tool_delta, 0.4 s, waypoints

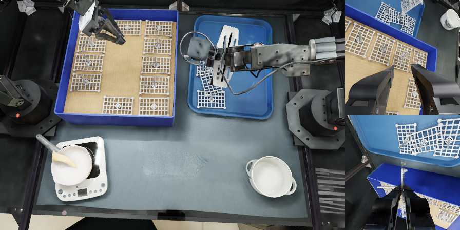R 102 641 392, -38 79 48, -17 45 -88, 2. L -138 578 418, 67 71 -21, 18 -43 -88, 23. Camera 813, 0 95 32, 100 0 0

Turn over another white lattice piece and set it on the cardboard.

R412551487516485432498 L540547523475502518501
